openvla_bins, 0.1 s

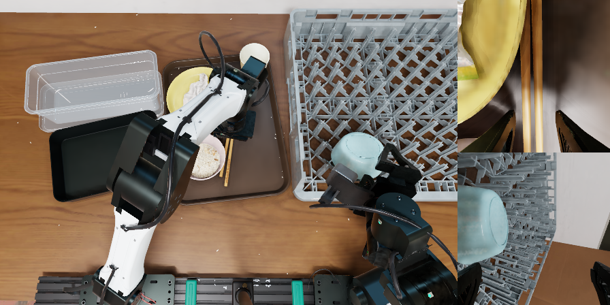R 286 25 614, 23 -72 66, 13 -65 -75, 91. L 8 -45 822, -1 32 95, 99 15 -4, 34. Camera 786, 0 -32 -95

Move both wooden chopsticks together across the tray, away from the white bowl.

128 128 128 128 128 128 255 128 129 130 128 127 128 93
